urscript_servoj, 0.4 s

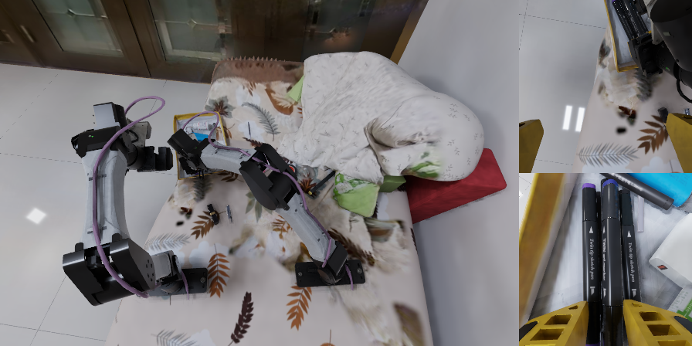R joints 50 137 108 -30 14 22, 402 187 43, 51 23 -83, 41 -91 1, 26. L joints 13 71 73 -67 6 10, 276 275 234, 45 -1 -90, 2 -100 2, 94. Camera -179 -8 868, 54 -3 -84, -5 -100 0
servoj([0.8733, 2.3893, 1.8851, -0.5214, 0.2506, 0.3759]) # right
rq_move(185) # right
servoj([0.2283, 1.2342, 1.2782, -1.1638, 0.1131, 0.1825]) # left
rq_move(1) # left

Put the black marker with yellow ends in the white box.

servoj([0.8305, 1.9921, 1.4212, -0.4985, 0.4284, 0.6393]) # right
rq_move(187) # right
